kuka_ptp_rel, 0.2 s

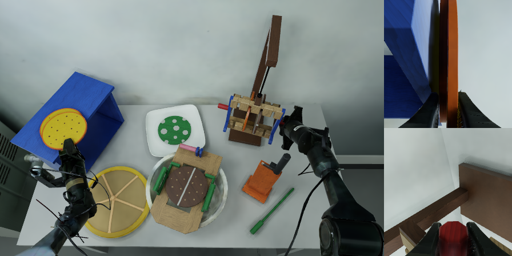R joints -5 96 -67 16 19 84, 470 -311 188, 74 3 -68, -67 22 -71, 17. L joints 3 80 -23 -24 -55 -78, 364 386 238, 92 38 -2, 2 0 100, 11. Camera -2 -11 944, 51 2 -86, 0 -100 -2

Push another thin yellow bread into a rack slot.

R: GRIP(0.0)
L: PTP_REL {A1 -5.59, A2 -3.05, A3 0.43, A4 -4.19, A5 0.56, A6 7.87}
L: GRIP(0.0)
